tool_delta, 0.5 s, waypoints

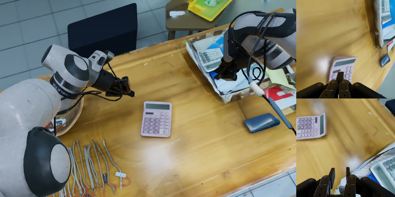R 264 861 612, -46 88 8, 14 -2 99, 26. L -65 921 560, 72 70 1, 70 -72 3, 2. Camera 1039, 0 86 51, 100 0 0

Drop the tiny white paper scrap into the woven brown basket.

R488520467503494500499 L494381392510510489498
